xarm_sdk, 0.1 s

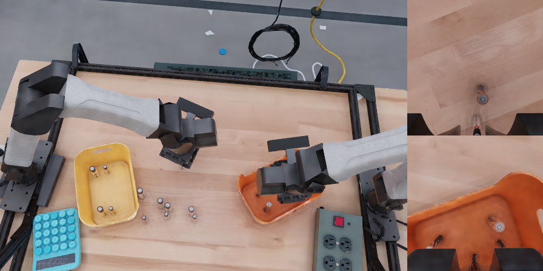R -16 -211 47, 32 5 -95, 21 -98 2, 7. L 63 65 40, 30 -11 -95, -37 -93 -1, 34. Camera -307 -7 967, 44 1 -90, 7 -100 2
right.set_servo_cartesian([-16.3, -211.2, 47.2, 178.8, -18.8, 12.6])
right.set_gripper_position(84)
left.set_servo_cartesian([63.0, 64.6, 39.8, -179.3, -18.5, -21.9])
left.set_gripper_position(396)

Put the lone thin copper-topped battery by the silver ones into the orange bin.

right.set_servo_cartesian([-14.5, -211.1, 43.0, 179.3, -19.9, 12.5])
right.set_gripper_position(0)
left.set_servo_cartesian([60.8, 60.8, 35.9, -179.6, -19.6, -21.9])
left.set_gripper_position(393)
